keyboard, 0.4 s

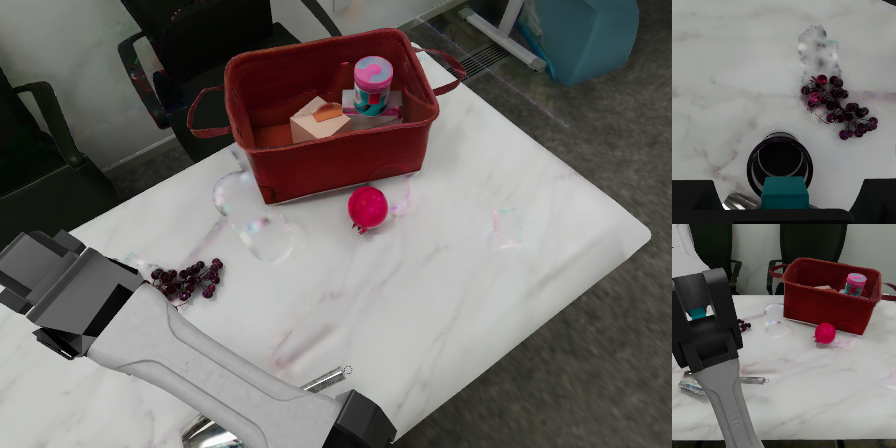R -241 586 138, -32 93 18, 49 0 87, 37. Camera 771, 0 88 47, 100 0 0

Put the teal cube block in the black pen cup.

> a9 f50 s1 q1 x37
